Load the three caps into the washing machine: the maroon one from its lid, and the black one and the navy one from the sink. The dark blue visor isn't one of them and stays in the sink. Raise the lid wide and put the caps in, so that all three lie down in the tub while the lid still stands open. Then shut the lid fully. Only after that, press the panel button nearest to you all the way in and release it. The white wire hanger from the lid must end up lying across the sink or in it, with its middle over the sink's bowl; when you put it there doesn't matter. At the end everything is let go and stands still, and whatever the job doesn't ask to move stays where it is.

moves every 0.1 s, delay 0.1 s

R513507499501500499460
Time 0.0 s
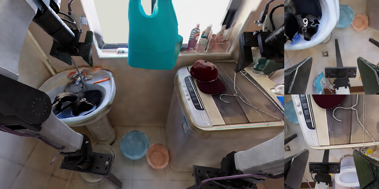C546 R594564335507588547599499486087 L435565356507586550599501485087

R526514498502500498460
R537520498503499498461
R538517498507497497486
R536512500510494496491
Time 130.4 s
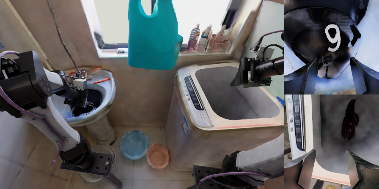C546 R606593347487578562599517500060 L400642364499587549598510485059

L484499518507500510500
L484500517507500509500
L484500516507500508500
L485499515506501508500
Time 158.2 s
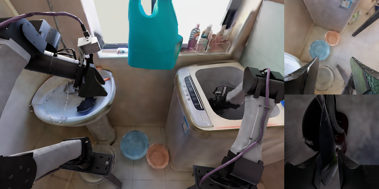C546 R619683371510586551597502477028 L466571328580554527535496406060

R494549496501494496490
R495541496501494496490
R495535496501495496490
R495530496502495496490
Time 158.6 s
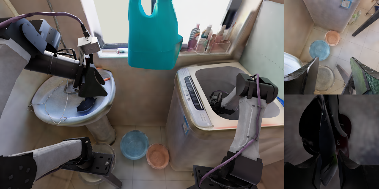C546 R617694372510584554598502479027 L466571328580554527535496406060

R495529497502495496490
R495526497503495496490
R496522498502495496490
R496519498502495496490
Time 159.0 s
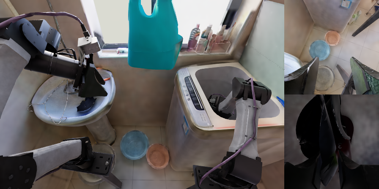C546 R616701373510582556598502480027 L466571328580554527535496406060

R497517497501495496490
R496517495501495496490
R496519493500496497490
R496520491499496496490
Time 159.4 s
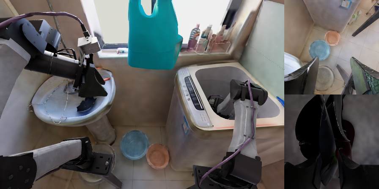C546 R616703375509579560598503482027 L466571328580554527535496406060

R497518490498496496490
R497515488497497497490
R497514487496497497490
R497514486496497497490
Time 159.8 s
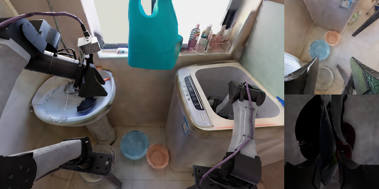C546 R616704376509578562598503482027 L466571328580554527535496406060

R497514486496497497490
R497514486496497497490
R497513486495497497490
R497512486495498498490
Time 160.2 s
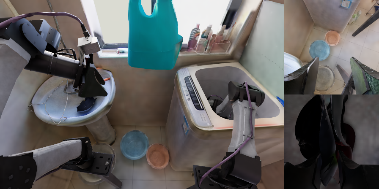C546 R615705376509577563599502484027 L466571328580554527535496406060

R498510486495499499490
R499509486495500500490
R499508486495501500490
R499508487495501500490
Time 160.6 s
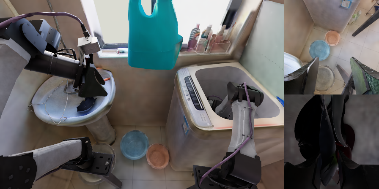C546 R615706376509577563599500486027 L466571328580554527535496406060

R498507487495501500490
R499507488495501501490
R499506490496502501490
R500505492497502501490
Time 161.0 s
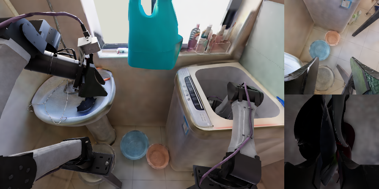C546 R615706375508578563599499487027 L466571328580554527535496406060

R499504494497502501490
R499504494497502501490
R499503496
R499503496
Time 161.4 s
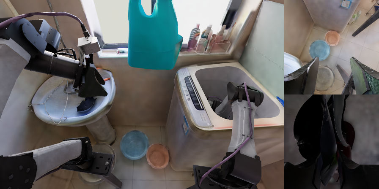C546 R615707374509578562599499487027 L466571328580554527535496406060

R499502498
hold
hold
hold
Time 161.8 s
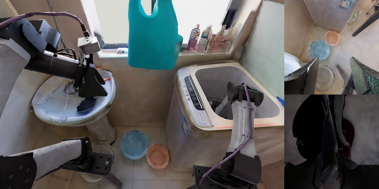C546 R615707373510579560599498486026 L466571328580554527535496406060

R499500500500500501535
R499500500500500501535
R498500502501500501530
R501491513506499500500
R505484521509498499500
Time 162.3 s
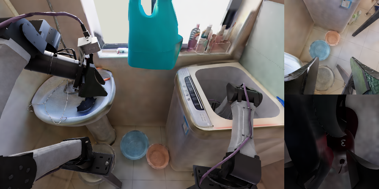C546 R613712368508584553599500485061 L466571328580554527535496406060

R506484521509498498500
R505484521509498498500
R504485520508498498500
R504486518507498499500
